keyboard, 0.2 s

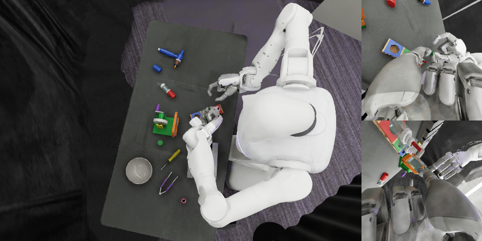R 169 1274 390, -57 51 -64, 75 0 -67, 29, tips -51 -70 198, -49 -107 196, -28 -72 101, -7 -73 95, 13 -82 86. L 141 1247 324, -12 33 94, 98 -10 16, 4, tips -42 83 189, -43 95 189, -26 75 101, -7 77 96, 12 80 85. Camera 1402, 0 98 21, 100 0 0

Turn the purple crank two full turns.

R> z3 L> a1 f5 x4
